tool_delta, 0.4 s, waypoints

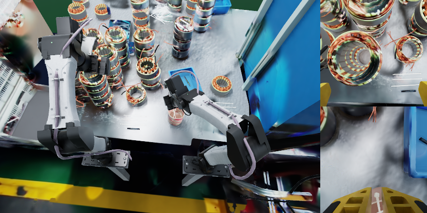R 71 760 448, -17 85 50, 94 -1 33, 9. L -252 561 476, 3 88 47, 100 1 -7, 94. Camera 878, 2 88 48, 100 -2 0

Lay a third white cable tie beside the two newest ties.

R500500500500499500491 L500500500
